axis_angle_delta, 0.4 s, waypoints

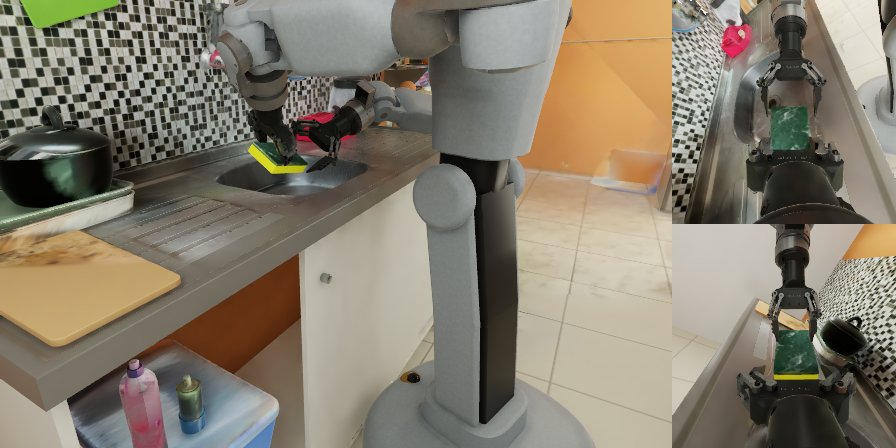R 244 331 92, -2 94 -33, 85 19 50, 97. L 233 379 106, 52 -43 -73, -85 -18 -50, 67. Camera -511 885 304, 69 -62 -37, -67 -74 0

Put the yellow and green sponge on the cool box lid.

right position: 0.3 -2.5 0.7; rotation: -0.05 0.22 -0.97 0.5; gripper: 10.2
left position: -0.1 0.0 -0.2; rotation: 0.58 0.80 -0.17 0.8; gripper: 2.5
